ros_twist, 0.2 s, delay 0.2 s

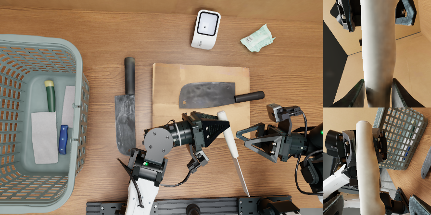R 266 -59 304, 11 99 -10, 30 -13 -95, 65. L 306 7 325, 22 -98 1, 33 6 -94, 25. Camera 296 205 851, 9 -9 -99, -1 -100 9

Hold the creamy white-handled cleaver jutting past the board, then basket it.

right_twist: {linear: {x: 0.002, y: -0.001, z: -0.002}, angular: {x: 0.00, y: 0.02, z: -0.01}}
right_gripper: {position: 0.068}
left_twist: {linear: {x: 0.000, y: 0.000, z: 0.000}, angular: {x: 0.00, y: -0.02, z: 0.00}}
left_gripper: {position: 0.000}
